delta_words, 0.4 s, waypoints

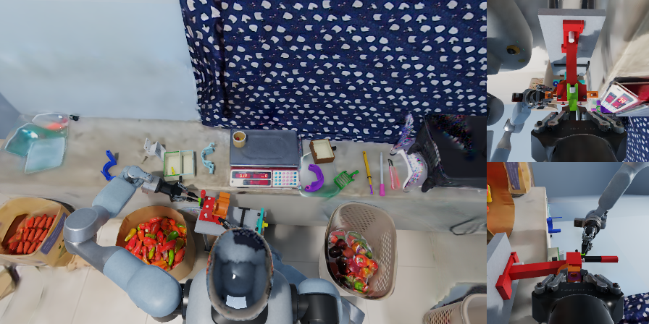R -106 1269 467, -77 -14 63, 16 -99 -2, 22. L -209 1215 543, 88 45 -16, 17 1 99, 15. Camera 1334, 0 85 52, 100 0 0

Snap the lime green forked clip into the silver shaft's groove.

R right 0 tipaway 0 close 22 L left 1 down 2 tipaway 0 open 15
